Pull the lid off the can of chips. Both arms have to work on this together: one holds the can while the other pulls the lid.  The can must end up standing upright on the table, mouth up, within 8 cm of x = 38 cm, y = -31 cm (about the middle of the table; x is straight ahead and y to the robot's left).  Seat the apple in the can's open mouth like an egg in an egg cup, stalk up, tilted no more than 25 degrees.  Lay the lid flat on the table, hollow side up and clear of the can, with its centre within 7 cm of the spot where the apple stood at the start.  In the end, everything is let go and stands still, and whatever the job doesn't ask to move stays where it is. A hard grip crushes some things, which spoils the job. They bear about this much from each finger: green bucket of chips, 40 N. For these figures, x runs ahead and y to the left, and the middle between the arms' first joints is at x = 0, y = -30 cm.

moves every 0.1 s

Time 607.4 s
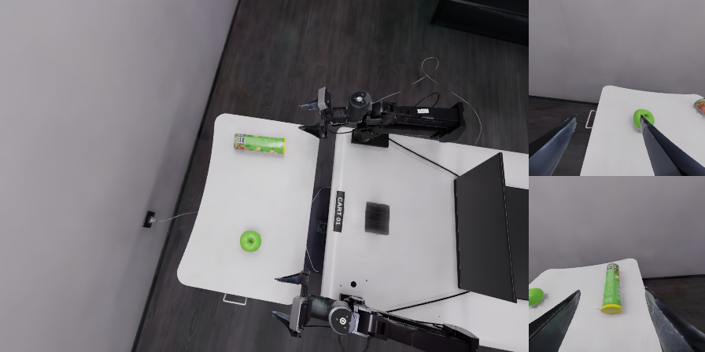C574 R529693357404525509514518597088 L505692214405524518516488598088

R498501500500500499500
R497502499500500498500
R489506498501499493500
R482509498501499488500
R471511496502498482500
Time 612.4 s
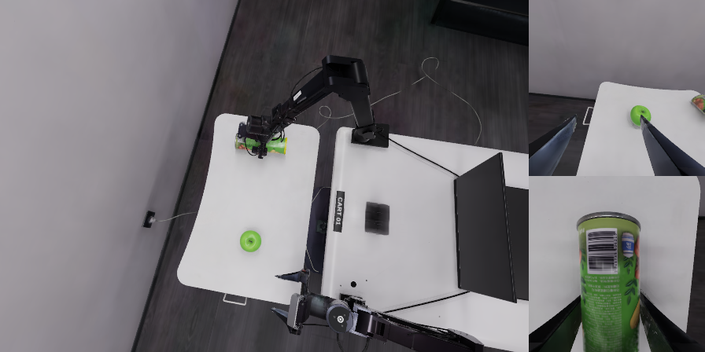C574 R489738351464593505513499599065 L505693216407529521518487598088

R494470493494501502490 L500495526508508483500
R493467487489501503490 L501496533510511479500
R493469477481502502490 L502496540511513474500
R492470470475504502490 L503497543512514471500
R490473461468505502490 L504497545512515470500
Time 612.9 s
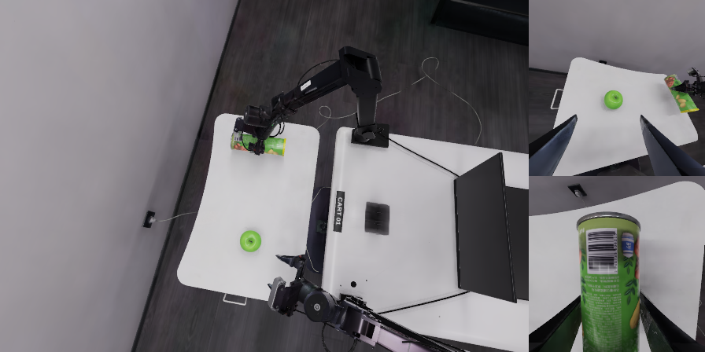C574 R487724342462591484516523596065 L505691233431558544526463589088

R489475457464505502490 L505498545513515469500
R487475454462505503490 L505497546513515469500
R485474454461505504490 L506497546513515469500
R485474453460504504490 L507495546513515469500
R486476453460504503490 L508495545512516469500
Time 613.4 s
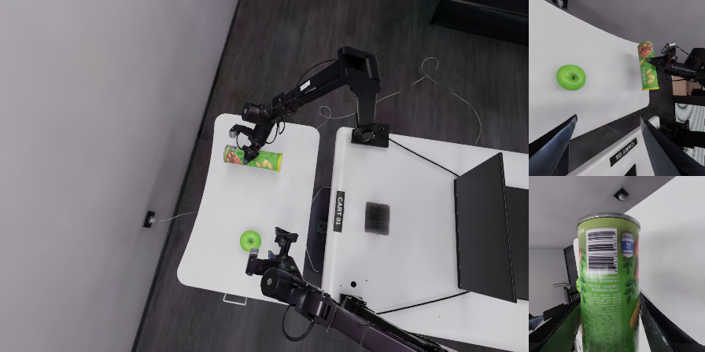C574 R482716323455568442523571566065 L506690255477571567519436574088

R486474453460504503490 L508494544512516469500
R487472452460504504490 L509494543512516469500
R487471455462503504490 L509493541512515470500
R488470459464503505490 L509493538512514471500
R490471467469502505490 L509493531510512476500
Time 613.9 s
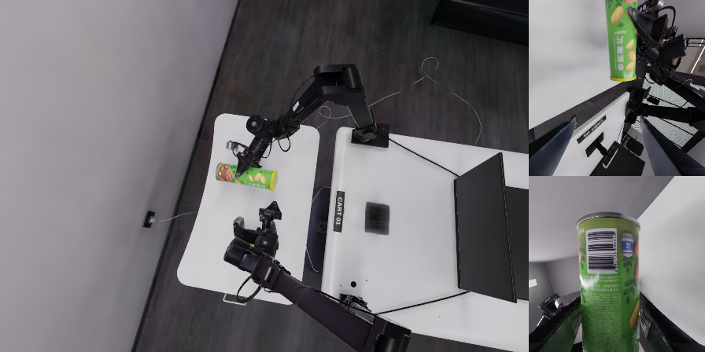C574 R476708304448527419525595516065 L507688274524557578500419559088

R492474473474501505490 L508493525508510480500
R495478481482501504490 L507493518506507486500
R496482486487501504490 L506494512505505490500
R496486492492501504490 L505494507503503493500
R497491496495501503490 L504495504503502495500
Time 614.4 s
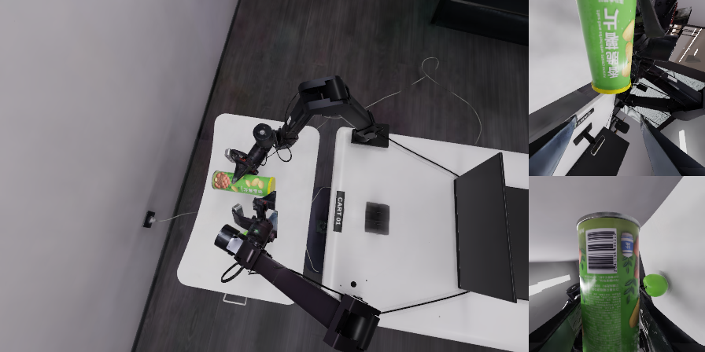C574 R474703297446508416524597494065 L508687281539547579491416554088

R498492498497500503490 L504496502502502497500
R499492498498500503490 L504496501
R499493498499500503490 L504496500
R499494498499500504490 L503497500
R499494498499500504490 L503497501
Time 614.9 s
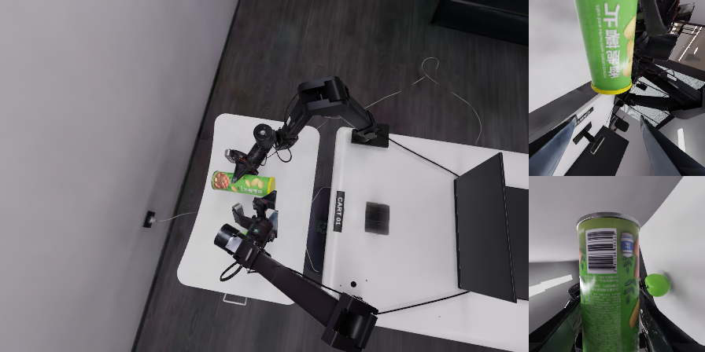C574 R474703296446507416524597493065 L508687281540546579491416554088

R499493498499500504490 L503497501
R499493498500500503490 L503496501
R499494498500500503490 L503496500
R499494499500500503490 L503496500
R499492499499500504490 L503496500
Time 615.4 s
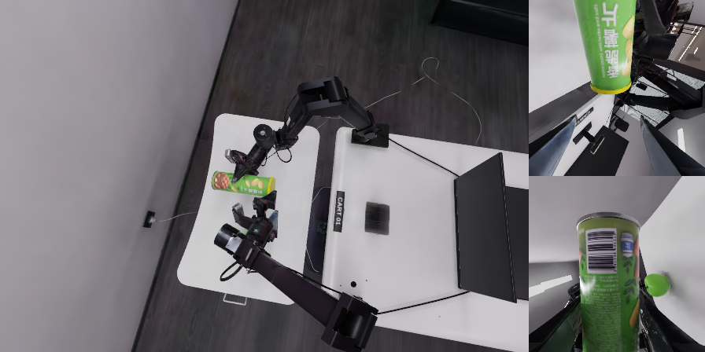C574 R474703296446507416524597493065 L508687281540546579491416554088

R499492499499500504490 L503496501
R499492499499500504490 L503496501
R499493499499500504490 L502497500
R499493499499500504490 L502497500
R499495499 L502497500
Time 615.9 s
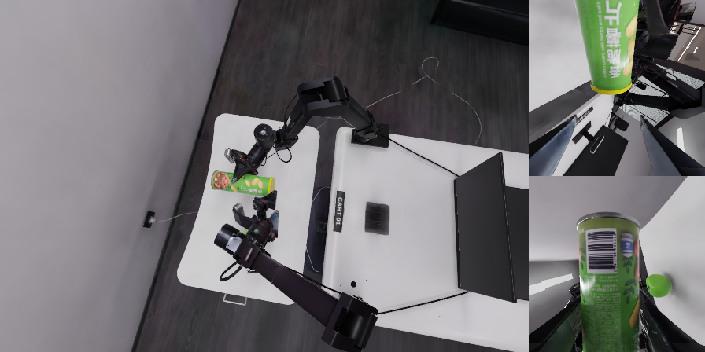C574 R474702296445506416522597492065 L508687281541546579491416554088

R499496499 L501497501
R499496499 L502497500
R500497499 L502498500
R500498499 L502498500
R500498499 L502498500
R500498499 L502498500
R500498499 L502498500
R500498499 L502498500
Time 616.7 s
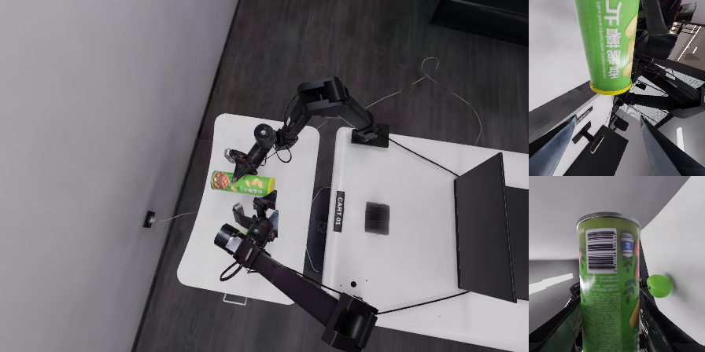C574 R474701296445505416521597492065 L508687281541545579491416553088

L502498500
hold
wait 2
L499501502
L497503504
L490508511
